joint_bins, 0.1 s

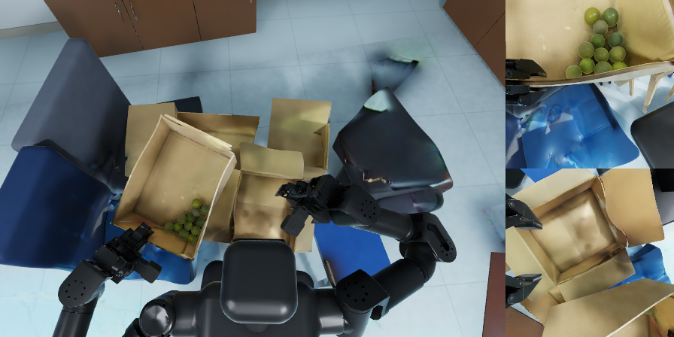R joints -56 -61 44 -146 3 22 85, 331 -103 477, 25 38 -89, 49 74 45, 59. L joints 81 41 76 -147 -23 -25 -56, 247 378 368, 53 -14 -84, -65 58 -50, 13. Camera 23 6 1370, 43 0 -90, -1 -100 0

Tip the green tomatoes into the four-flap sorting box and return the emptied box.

128 128 128 128 128 128 128 140 124 139 126 126 131 136 123 0
